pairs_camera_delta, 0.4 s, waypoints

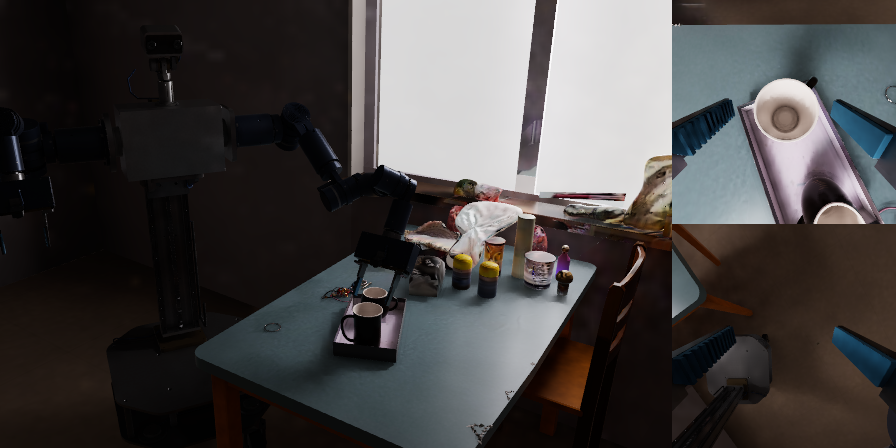R -758 52 1446, 14 98 10, -91 17 -37, 92. L 94 188 1553, -33 93 -17, -82 -19 53, 92. Base. Camera 862, 0 -94 -34

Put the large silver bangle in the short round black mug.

R: position x=+0 y=+0 z=+0 | L: position x=+0 y=+1 z=+1 grip=-6 | base forward=+0 left=+0 turn_left=+0.1
